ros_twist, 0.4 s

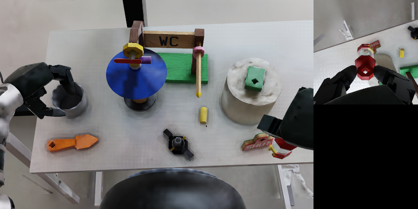R 225 -203 199, 24 -7 -97, 28 96 0, 28, tips -14 68 131, -15 104 129, -50 44 61. L 330 218 120, -22 -66 -71, 94 -33 1, 37, tips 29 63 122, 32 108 128, 53 42 46. Camera -8 5 766, 46 3 -89, 1 -100 -3

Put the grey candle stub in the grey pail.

right_twist: {linear: {x: 0.000, y: 0.000, z: 0.000}, angular: {x: 0.00, y: 0.00, z: 0.00}}
right_gripper: {position: 0.000}
right_thumb: {thumb_x: 0.000, thumb_y: 0.000, thumb_z: 0.000}
right_index: {index_x: 0.000, index_y: 0.000, index_z: 0.000}
right_middle: {middle_x: 0.000, middle_y: 0.000, middle_z: 0.000}
left_twist: {linear: {x: -0.038, y: -0.059, z: -0.019}, angular: {x: 0.10, y: -0.02, z: -0.21}}
left_gripper: {position: 0.043}
left_thumb: {thumb_x: 0.000, thumb_y: 0.000, thumb_z: 0.000}
left_index: {index_x: 0.000, index_y: 0.000, index_z: 0.000}
left_middle: {middle_x: 0.000, middle_y: 0.000, middle_z: 0.000}
